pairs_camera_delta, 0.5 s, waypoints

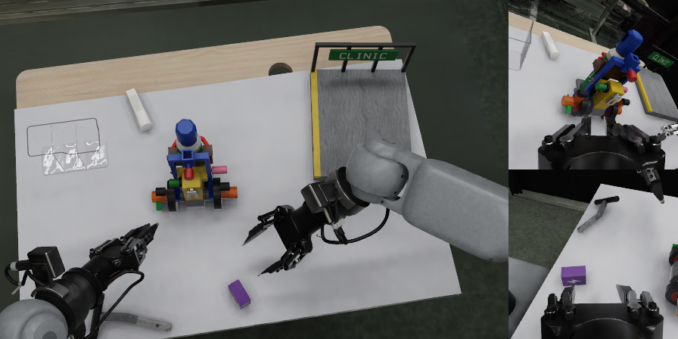R 0 156 1232, -64 53 55, -46 -84 29, 59. L -177 99 1184, 44 -44 78, 84 -9 -53, 17. Camera 1270, 0 -35 -94

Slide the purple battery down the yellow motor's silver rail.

R: position x=+9 y=+37 z=-4 rotation rx=-0.9 ry=-1.0 rz=-3.2 grip=+1 | L: position x=-2 y=+10 z=-12 rotation rx=+2.1 ry=+6.1 rz=-0.9 grip=-1
